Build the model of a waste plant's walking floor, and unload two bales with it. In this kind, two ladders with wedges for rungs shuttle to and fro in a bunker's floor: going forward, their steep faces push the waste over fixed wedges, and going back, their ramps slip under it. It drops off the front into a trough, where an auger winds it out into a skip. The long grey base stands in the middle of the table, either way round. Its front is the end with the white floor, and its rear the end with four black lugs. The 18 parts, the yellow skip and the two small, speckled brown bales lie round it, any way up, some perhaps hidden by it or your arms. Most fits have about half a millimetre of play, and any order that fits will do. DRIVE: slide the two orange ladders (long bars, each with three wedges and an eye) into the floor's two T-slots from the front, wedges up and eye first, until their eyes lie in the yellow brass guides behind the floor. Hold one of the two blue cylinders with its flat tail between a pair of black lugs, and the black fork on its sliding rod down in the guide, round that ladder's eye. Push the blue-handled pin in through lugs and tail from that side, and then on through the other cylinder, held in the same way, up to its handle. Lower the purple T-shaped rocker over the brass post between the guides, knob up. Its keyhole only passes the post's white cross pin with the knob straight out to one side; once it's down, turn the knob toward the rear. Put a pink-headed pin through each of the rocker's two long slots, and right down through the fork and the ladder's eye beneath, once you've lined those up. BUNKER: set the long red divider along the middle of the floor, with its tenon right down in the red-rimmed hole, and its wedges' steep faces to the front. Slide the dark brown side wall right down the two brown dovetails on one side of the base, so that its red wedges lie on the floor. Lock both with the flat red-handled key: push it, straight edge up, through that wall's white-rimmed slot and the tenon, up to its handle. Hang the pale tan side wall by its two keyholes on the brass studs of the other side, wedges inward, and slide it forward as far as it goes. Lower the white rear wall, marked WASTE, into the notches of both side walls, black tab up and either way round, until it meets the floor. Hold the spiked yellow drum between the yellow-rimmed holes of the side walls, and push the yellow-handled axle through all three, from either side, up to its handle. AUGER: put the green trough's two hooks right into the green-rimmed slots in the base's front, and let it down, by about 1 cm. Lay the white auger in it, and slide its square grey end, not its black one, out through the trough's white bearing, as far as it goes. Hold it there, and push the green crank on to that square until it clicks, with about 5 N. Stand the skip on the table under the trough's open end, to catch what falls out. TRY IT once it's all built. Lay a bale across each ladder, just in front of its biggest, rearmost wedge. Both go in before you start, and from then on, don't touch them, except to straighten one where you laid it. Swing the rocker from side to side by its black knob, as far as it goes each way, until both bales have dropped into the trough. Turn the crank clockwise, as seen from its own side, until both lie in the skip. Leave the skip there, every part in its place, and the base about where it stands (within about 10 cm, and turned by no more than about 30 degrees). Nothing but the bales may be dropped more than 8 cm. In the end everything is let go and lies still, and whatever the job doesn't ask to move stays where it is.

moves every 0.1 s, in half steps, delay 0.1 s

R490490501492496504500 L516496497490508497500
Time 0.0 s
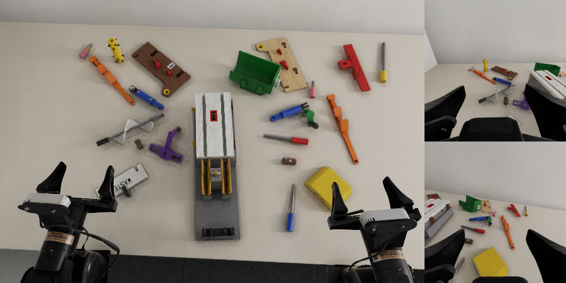C568 R572665298496523597599491506095 L432662307509518598600498492095

R480480501484490507500 L534492492479516491500
R460458506473484511500 L550486489469524490500
R446442509467478516500 L555482485461528490500
R439434513467476518500 L555484483462528492500
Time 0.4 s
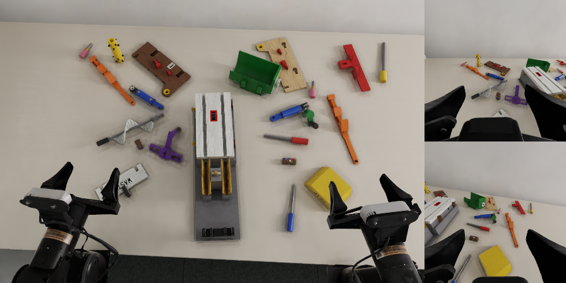C568 R568662298490532594599495513095 L437661306518528594598493484095

R435436515467478516500 L553484481462526492500
R449452513473482513500 L539488486470520494500
R445458515470484510500 L537488484468518496500
R437460515466482510500 L539486480464518496500
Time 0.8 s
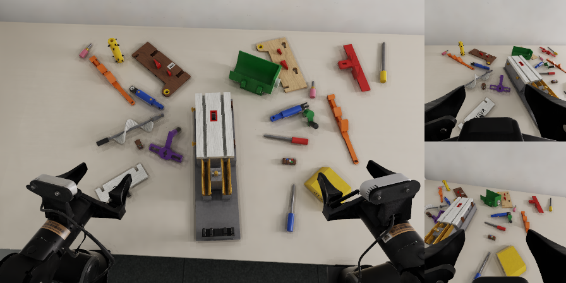C568 R559652300476546585597506524095 L445659303531544584595486472095

R445466513470486508500 L531488482470514498500
R439468513470486506500 L533486482470514500500
R431472514468486504500 L539484480468516502500
R437474513472486499500 L539484480470516502500
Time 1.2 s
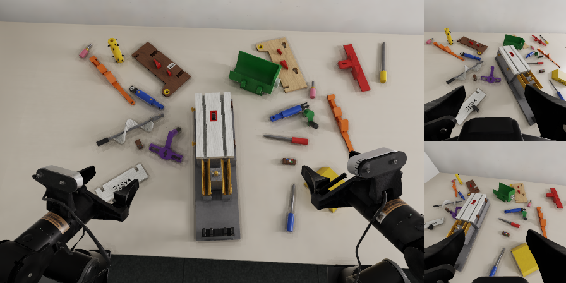C568 R548647302466559573594515531095 L450657300539557572592481466095

R433476512472488497500 L535484478470514504500
R426480510472486495500 L531486478470512508500
R424482508470488498500 L527486479472510509500
R450488507480492497500 L517490487480504507500
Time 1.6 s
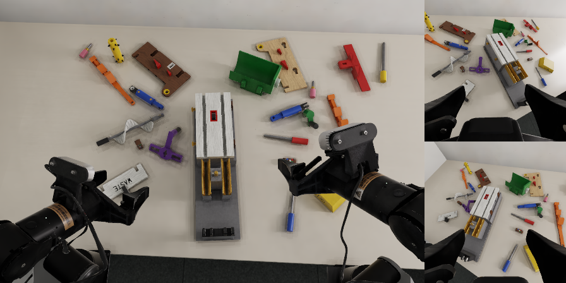C568 R537643304461570560591521535095 L456654296544569557589476460095

R458492500484494497500 L513492489484502507500
R458496498486494497500 L511492489486504507500
R458494496486494497500 L511492489486504507500
R464494500488494497500 L512492491488504507500
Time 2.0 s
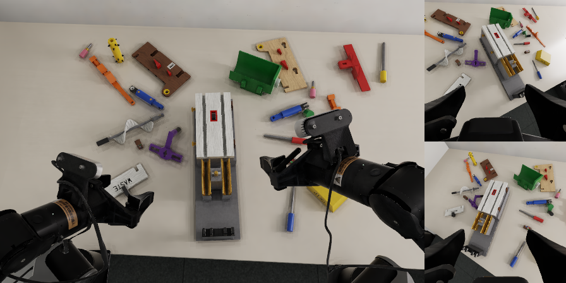C568 R529642304460576551590523537095 L458653293543575550588475460095

R470498502490494497500 L512494491490504507500
R474498499492496496500 L510496493490504505500
R476496497494496498500 L508496496492502504500
R478496497494496498500 L508496498494502504500
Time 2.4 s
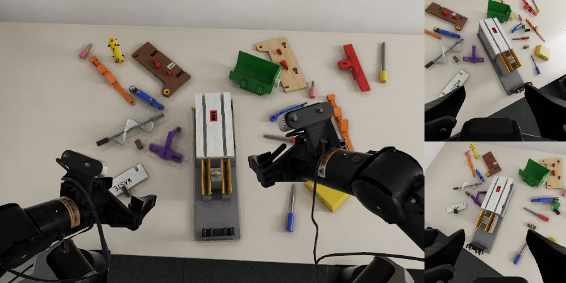C568 R524642305460580545590523538095 L459652292542579545588476459095

R480496499494498498500 L508494496492502504500
R480496499494498498500 L508494496492502502500
R486496499 L506496498494502502500
R492498500 L506498500
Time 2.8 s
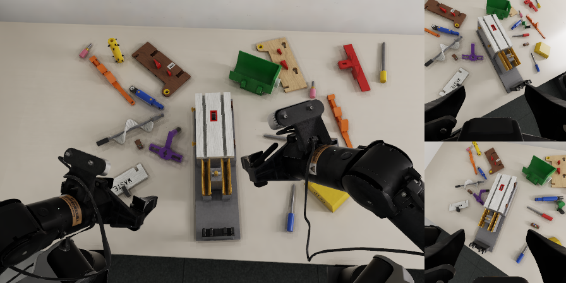C568 R522642305460581542589523539095 L460651291541581542588476459095

R494498500 L504498500
R496498500
R496496500 L504498502
R496496500 L504498502
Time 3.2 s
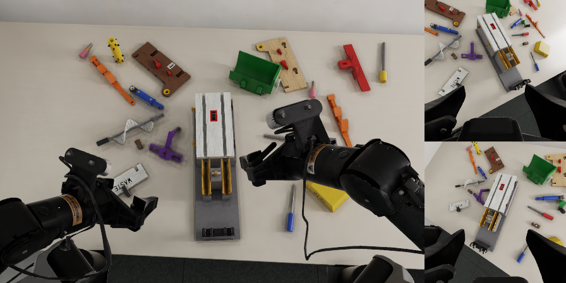C568 R521642305461582542589524538095 L460651291541581541588476459095

R496498500
hold
hold
hold
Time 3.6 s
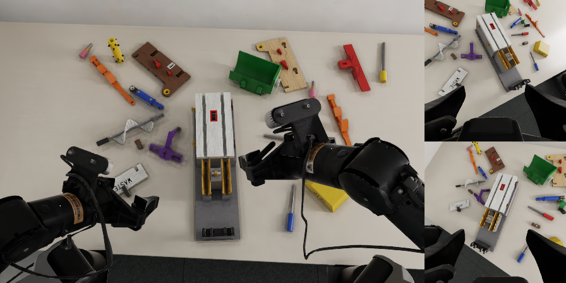C568 R521641305460582542589524538095 L461651291541582540588476459095

hold
R501510526492514498460
R503520550486530499460
R508528568480542499460
R514532575480548497475
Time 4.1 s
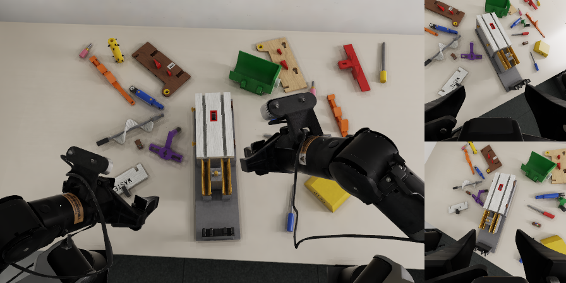C568 R520643309464584540592525530054 L461651291541582540588476459095

R520534579482548497488
R524536579482548497500
R528538579482548497500
R530540577482548497500
